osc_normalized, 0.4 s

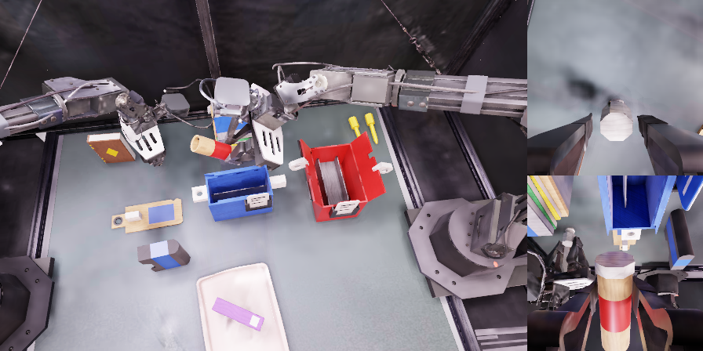R 193 -15 198, -1 72 -70, -100 0 1, 29. L 303 167 41, 0 -1 -100, -91 -42 0, 40. Camera -122 -38 732, 43 -6 -90, -14 -99 0

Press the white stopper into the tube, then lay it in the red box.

[0.000, 0.000, 0.000, 0.000, 0.000, 0.000, 0.33, 0.001, -0.003, -0.016, 0.000, 0.000, 0.000, -0.50]
